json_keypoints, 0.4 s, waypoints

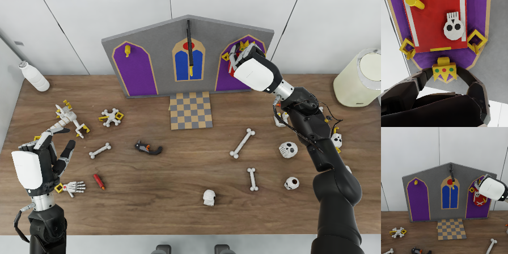R 666 -166 261, 100 -7 2, 7 99 12, 39, tips -10 125 179, -7 185 173, -12 129 110, -34 125 105, -51 127 109. L 399 317 231, 75 -58 -32, 45 9 89, 26, tips 52 133 170, 48 180 163, 41 131 105, 62 128 97, 78 128 96. Camera 149 0 849, 41 0 -91, -1 -100 0
{"right": {"points": [545.9, -157.6, 258.9, 663.6, -195.3, 257.5, 667.6, -136.4, 264.8], "thumb": [-9.9, 124.8, 179.4], "index": [-7.1, 185.2, 173.4], "middle": [-12.3, 129.0, 110.4], "ring": [-34.1, 125.3, 105.0], "little": [-50.8, 127.0, 108.9]}, "left": {"points": [309.4, 386.3, 269.2, 409.6, 318.7, 251.7, 389.1, 314.5, 210.8], "thumb": [52.5, 132.5, 169.5], "index": [48.3, 180.2, 163.2], "middle": [40.5, 131.3, 105.0], "ring": [62.1, 128.0, 97.0], "little": [77.9, 128.1, 95.8]}}

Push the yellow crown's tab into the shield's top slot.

{"right": {"points": [545.3, -158.0, 256.3, 664.6, -174.1, 256.6, 665.6, -154.2, 258.9], "thumb": [-9.9, 124.5, 179.5], "index": [-7.1, 185.1, 173.4]}, "left": {"points": [309.4, 386.2, 269.2, 411.4, 318.9, 255.2, 387.4, 313.9, 207.5], "thumb": [52.5, 132.6, 169.5], "index": [48.3, 180.1, 163.2]}}
